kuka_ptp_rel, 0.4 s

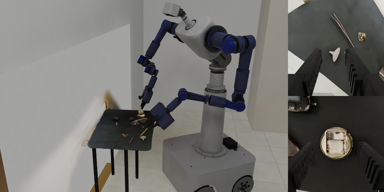R joints -23 67 24 -111 6 95 82, 331 -218 80, 36 -10 -93, -26 -97 0, 44. L joints 49 98 -61 -100 13 57 -51, 426 196 113, 63 -27 -73, 21 -85 49, 23. Camera 1007 1675 898, -32 -88 -34, -94 34 0

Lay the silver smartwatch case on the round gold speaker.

R: PTP_REL {A1 0.04, A2 1.66, A3 -2.00, A4 -8.75, A5 -0.88, A6 10.01, A7 2.60}
R: GRIP(43.3)
L: GRIP(24.4)
